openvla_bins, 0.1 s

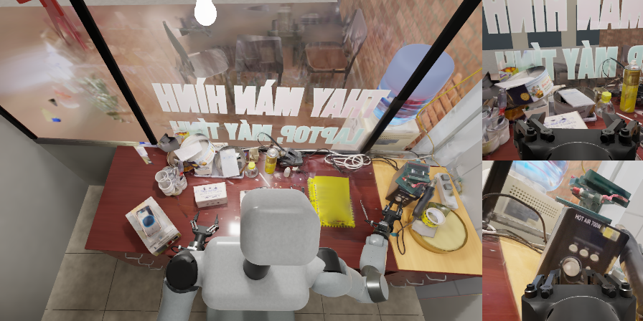R 869 227 1415, 61 -64 46, 71 19 -67, 36. L -158 256 1234, 18 -68 71, 98 15 -10, 89. Camera 1423, -2 -52 -86

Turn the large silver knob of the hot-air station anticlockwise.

128 126 127 129 127 126 103 128 128 128 128 128 128 255
